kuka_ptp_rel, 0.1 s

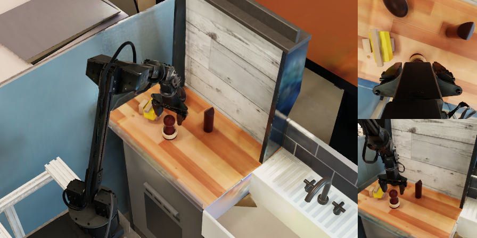R joints 26 28 13 0 40 6, 325 160 73, 12 4 -99, 36 -93 0, 55. Camera -250 -575 1088, 42 52 -74, 77 -63 0

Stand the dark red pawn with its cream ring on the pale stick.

PTP_REL {A1 0.01, A2 0.56, A3 -0.04, A4 -0.01, A5 -0.47, A6 0.02}
GRIP(56.0)
